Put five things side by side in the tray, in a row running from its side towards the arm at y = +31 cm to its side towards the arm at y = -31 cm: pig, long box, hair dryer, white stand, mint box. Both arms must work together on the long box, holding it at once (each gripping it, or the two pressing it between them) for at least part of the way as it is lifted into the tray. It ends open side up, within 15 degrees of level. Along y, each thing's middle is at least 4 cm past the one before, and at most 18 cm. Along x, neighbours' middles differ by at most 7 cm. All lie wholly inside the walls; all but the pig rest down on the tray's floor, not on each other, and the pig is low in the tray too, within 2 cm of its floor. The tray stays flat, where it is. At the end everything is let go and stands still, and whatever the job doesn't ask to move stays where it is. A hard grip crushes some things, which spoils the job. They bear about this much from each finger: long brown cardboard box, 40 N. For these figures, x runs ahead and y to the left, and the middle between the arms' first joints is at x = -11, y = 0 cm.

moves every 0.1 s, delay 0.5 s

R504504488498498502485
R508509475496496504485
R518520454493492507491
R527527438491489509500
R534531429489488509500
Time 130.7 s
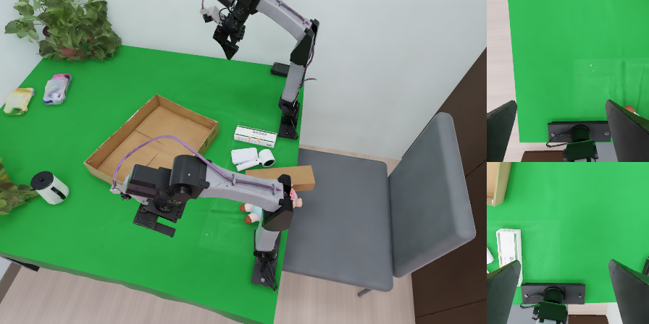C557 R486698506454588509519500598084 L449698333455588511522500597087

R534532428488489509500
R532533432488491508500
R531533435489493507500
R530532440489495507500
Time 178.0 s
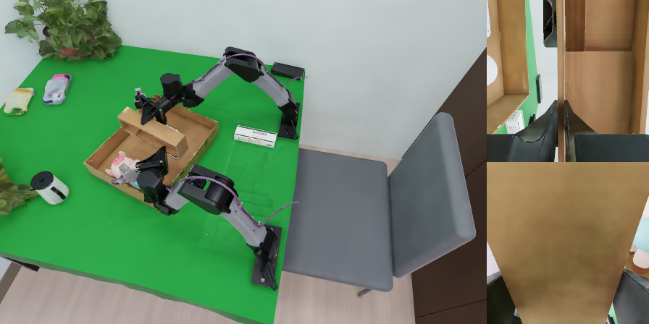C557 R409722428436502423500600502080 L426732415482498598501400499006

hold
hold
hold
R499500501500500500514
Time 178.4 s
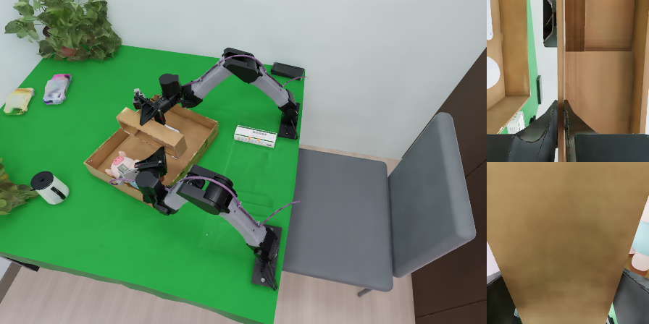C557 R408723428436502423501600502080 L424733415482499598500400499006

R499500500500500500508
R499500500500500500506
R500503500
R500503500
R500502500
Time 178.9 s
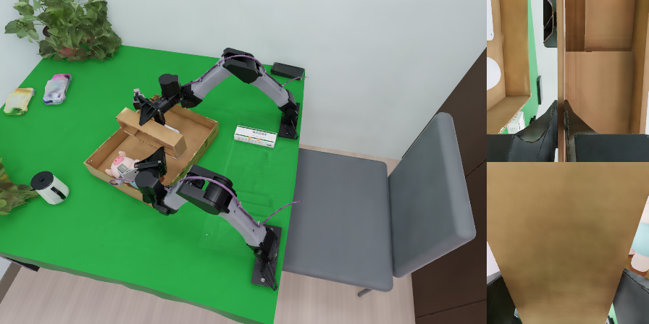C557 R408723428436502423501600502081 L424733416482499598500400499006

R500502501
R500502500
R510496508500500501500
R519489517500500503500
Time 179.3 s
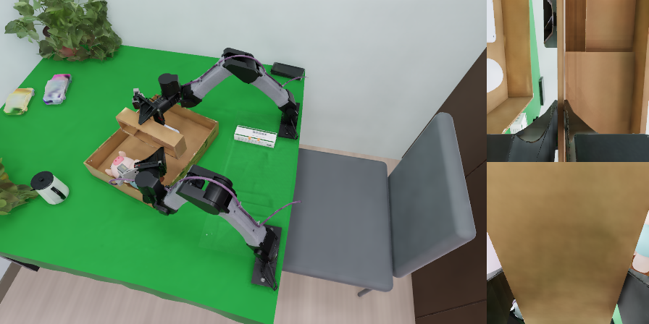C557 R408723428436502423500600502087 L424733416482499598502400500006

R536495532500500501500
R549497548501500499500
R562501549506499498500 L500492499497500504495
R571506543511499497500 L500486499495500509495
R579513527521499498500 L498480499490499517495
R583516518528500500500 L495469499487499526495
R585516513533499504500 L494463502484499533495
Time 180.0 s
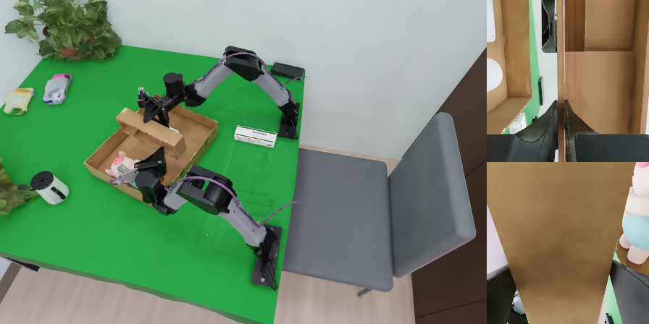C557 R415724436434502425501600502087 L424733416482499598501400499006

R582518514536498507500 L495464505483500537495
R580523514537498507500 L494469506478501540495
R579527513538497505500 L493473506474501540495
R579529515538498504500 L488473503471500543495
